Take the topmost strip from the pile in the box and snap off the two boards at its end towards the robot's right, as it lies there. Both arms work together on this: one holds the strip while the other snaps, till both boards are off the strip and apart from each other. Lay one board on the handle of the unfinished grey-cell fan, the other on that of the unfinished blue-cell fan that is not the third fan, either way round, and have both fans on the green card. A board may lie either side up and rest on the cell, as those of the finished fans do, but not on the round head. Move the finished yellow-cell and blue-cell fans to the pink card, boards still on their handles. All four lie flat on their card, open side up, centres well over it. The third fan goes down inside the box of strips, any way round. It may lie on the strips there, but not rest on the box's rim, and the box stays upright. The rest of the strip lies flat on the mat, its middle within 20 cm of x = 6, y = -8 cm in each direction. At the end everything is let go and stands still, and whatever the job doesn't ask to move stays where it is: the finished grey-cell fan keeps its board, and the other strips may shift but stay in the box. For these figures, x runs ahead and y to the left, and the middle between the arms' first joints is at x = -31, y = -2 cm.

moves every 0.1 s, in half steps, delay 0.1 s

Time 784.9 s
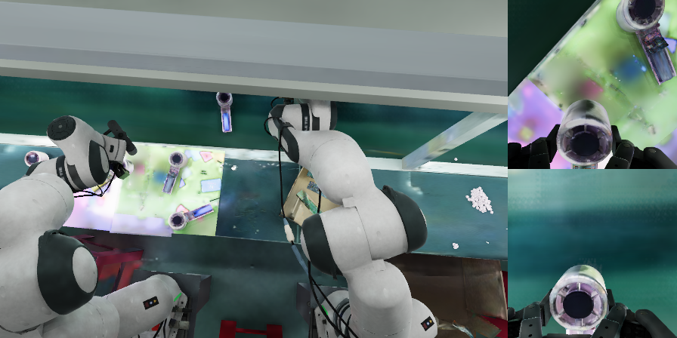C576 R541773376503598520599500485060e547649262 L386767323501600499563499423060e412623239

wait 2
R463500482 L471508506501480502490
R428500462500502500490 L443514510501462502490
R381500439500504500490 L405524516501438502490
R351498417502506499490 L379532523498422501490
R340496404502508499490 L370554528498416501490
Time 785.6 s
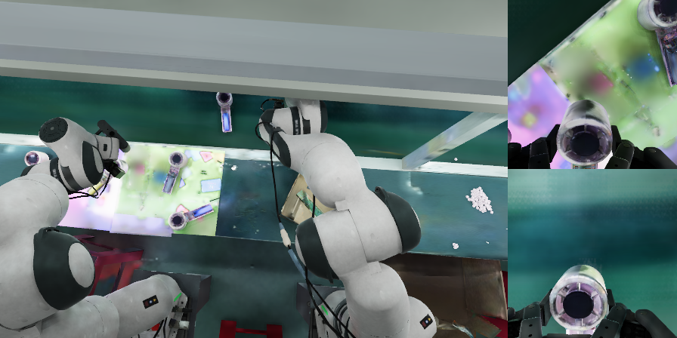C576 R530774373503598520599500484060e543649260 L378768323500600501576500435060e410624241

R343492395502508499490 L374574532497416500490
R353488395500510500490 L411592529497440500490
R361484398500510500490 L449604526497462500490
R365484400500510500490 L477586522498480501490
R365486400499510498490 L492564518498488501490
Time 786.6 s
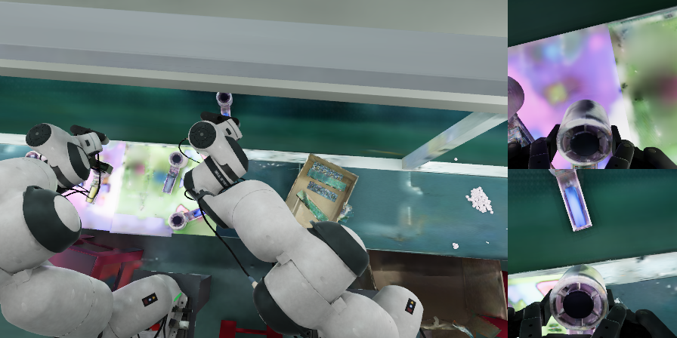C576 R467774339503598521597502477060e522649243 L360785326501600500595499469060e399633257

R459578477499506496490 L499506508
R493576498498506494490 L500506506
R506560510 L500506506
R503532513 L498504501
R498510510 L496502498
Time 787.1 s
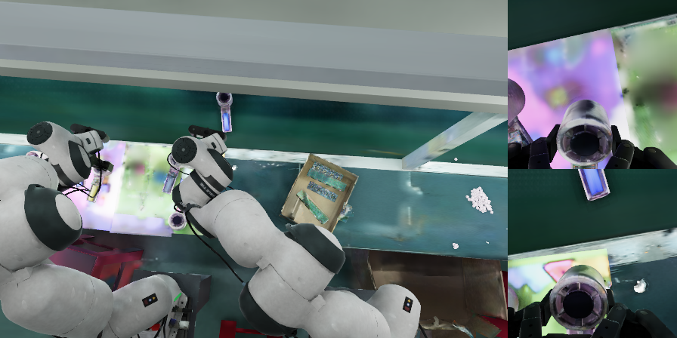C576 R460785334507598520597498475060e516656242 L361785328500600500596500471060e399634258

R495498507 L496502495
R495496504 L496502495
L498502494
L498502494
R499502496 L498502494
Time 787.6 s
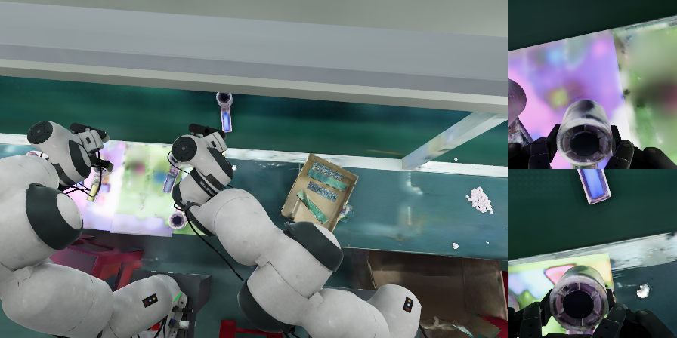C576 R459786335506598520597499474060e515657243 L360785328500600500596500471060e399634258

R499502496 L499502496
L499502496
L499502496
L499502496
L499502496
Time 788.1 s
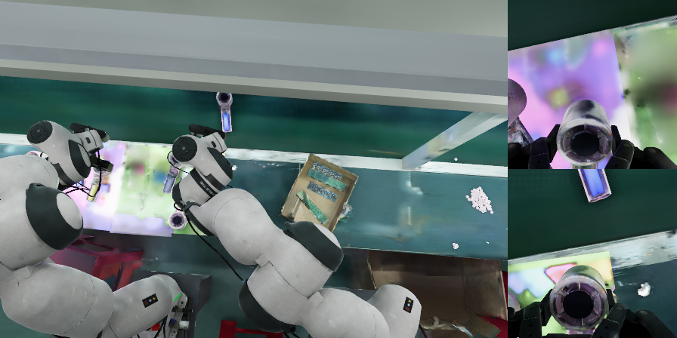C576 R459786335506598520597499474060e515657243 L360785328500600500596500471060e399634258

R502500499500498500522 L499502496500500500522
R502500499500498500522 L499502496500500500522
R502498499500498500522 L499500496500500500522
R502498499500498500514 L502498499500500500515
R506470498500500500500 L507466502503502500506
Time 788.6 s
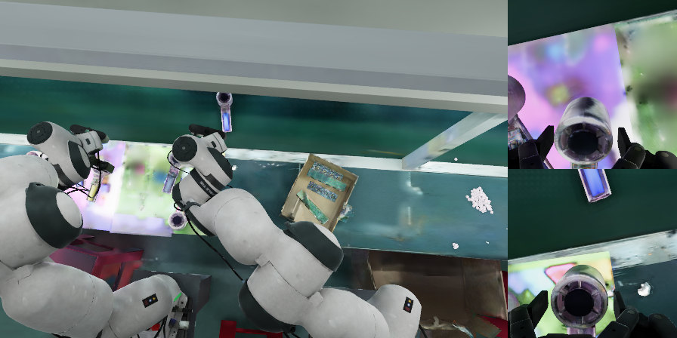C576 R459786335506598520597500474080e516656243 L360787326500600499596499471079e399634258

R511440498500502500500 L510436505506504500500
R555416487498522504495 L539402487515518495495
R604400473495542504495 L570374468525534492495
R654416454492562507492 L606378445534548484491
R630442448491550505495 L597404437531542484494
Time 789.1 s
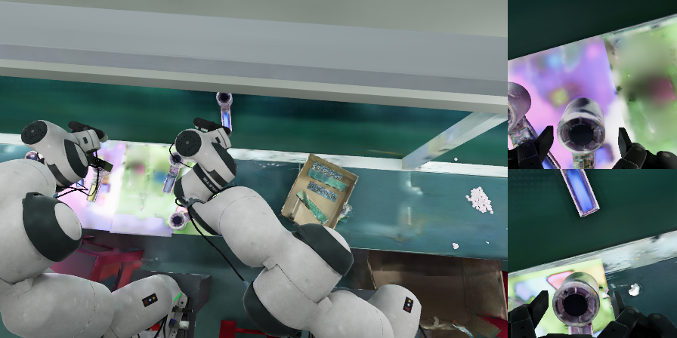C576 R467775337506598520592503460076e520650240 L365775327504600506592499460076e403629249

R641464433492556507500 L606416421535550483500
R650476428492564509495 L617424415540558479495
R668480425494574511495 L635424409545568472494
R681478428496578514492 L647418404545574466490
R685474427500582516495 L654412406547576462494
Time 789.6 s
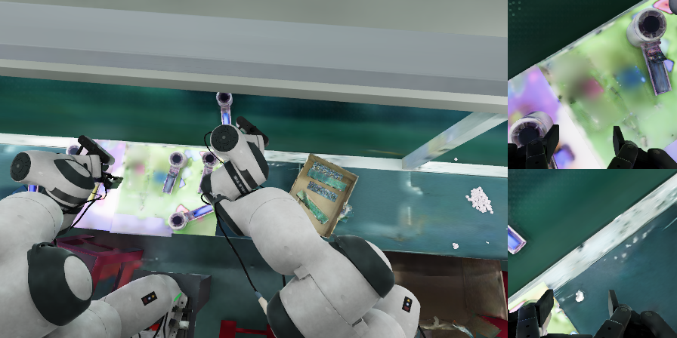C576 R491771332508599515572504431066e531639236 L383766315523595519575495434065e413622231

R681474422502582517492 L638416418542566463492
R677474420502582517500 L620424433538556467500
R673476419503580516492 L581446459527536479500
R670476418504580517495 L548464482519518489500
R666478420506580516492 L524478497515506495500
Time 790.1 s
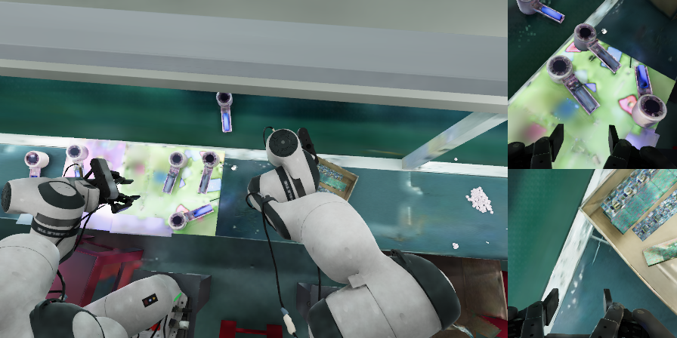C576 R527768326509599513527510404054e548628230 L404755301550584521544496410055e420620213

R660480419506582519500 L514484504511502498500
R655486419509580519493 L511488506511500498500
R650492423510580521500 L511488506509498498500
R621512432509568519495 L508490503509498498500
R589528441509554516500 L504492502
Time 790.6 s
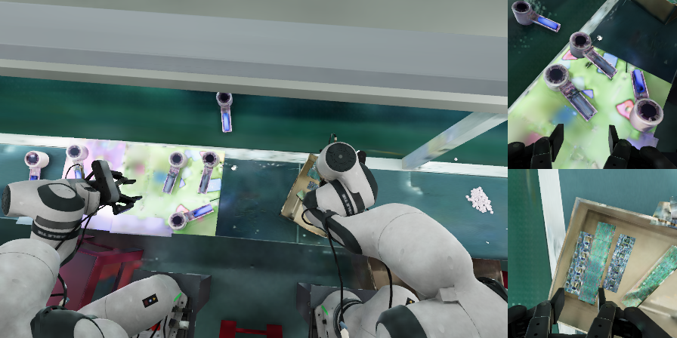C576 R561765318511598514476517404043e570622224 L406754301552582522542498409055e421620211

R544528456505534512500 L501494502
R512524468502518506500
R494516478501508504500
R491510484
R493510485 L498504501
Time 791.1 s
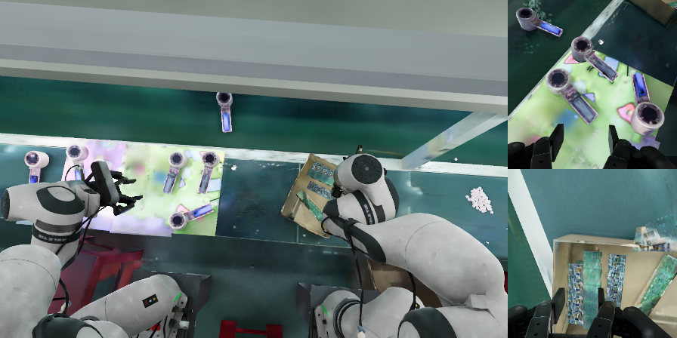C576 R570767313508598515458517411042e577622221 L407752301552581525543500409055e422620208

R493510485 L497504500
R494508487 L497504500
R495506491 L497504500
R498502494 L497504500
L497504500
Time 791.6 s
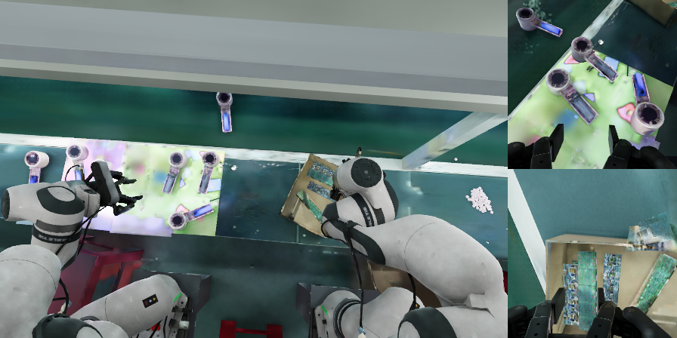C576 R569769311507599515457517411042e577622221 L407752301552581525543500409055e422620208

L498504501
L498504501
L498504501
L498504501
L497502503
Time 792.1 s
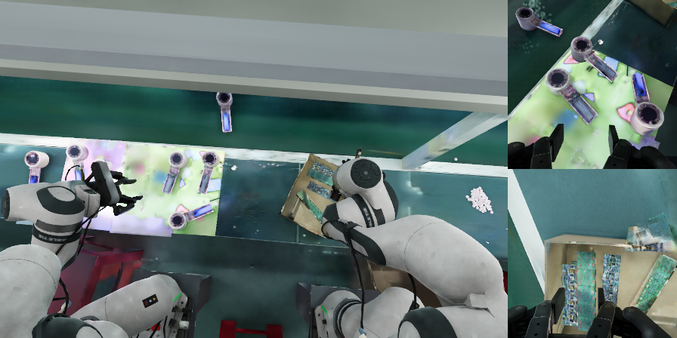C576 R569769311508599515457517411042e577622221 L407753301552581525543500409055e422620208

L497502503
L497500503
L497500503
L497498503
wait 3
R518512490
R534522481
R546534476
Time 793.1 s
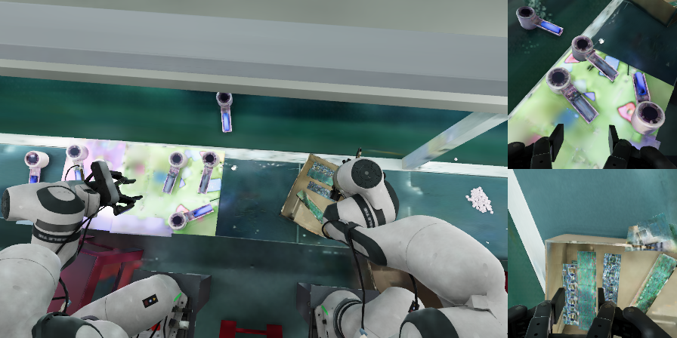C576 R570769311507599515456517412042e577622221 L407753301552582525543500410055e422620209

R553544475
R545552485
R536556495
R529558506501498492500
R525562510501496489500
